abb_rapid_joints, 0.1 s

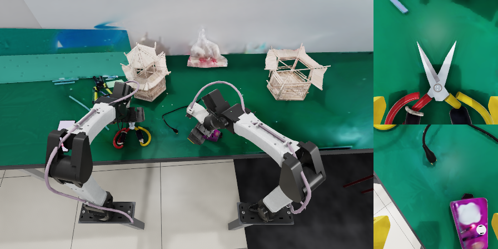R joints 35 93 72 -40 -12 -20, 307 -48 141, 26 45 -85, 86 -51 -1, 93. L joints -10 99 69 -39 -6 -16, 385 260 80, 37 5 -93, 12 -99 0, 93. Camera -112 -1 929, 48 0 -88, 0 -100 0
T_ROB_R: MoveAbsJ [35.3,93.3,72.5,-39.9,-12.1,-20.3], vmax, fine, tool0;
T_ROB_R: g_MoveTo 93.4;
T_ROB_L: MoveAbsJ [-10.3,99.1,68.6,-38.9,-6.0,-15.8], vmax, fine, tool0;
T_ROB_L: g_MoveTo 93.1;

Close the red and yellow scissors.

T_ROB_R: MoveAbsJ [33.7,90.3,73.7,-42.5,-14.2,-22.1], vmax, fine, tool0;
T_ROB_R: g_MoveTo 94.0;
T_ROB_L: g_MoveTo 94.0;
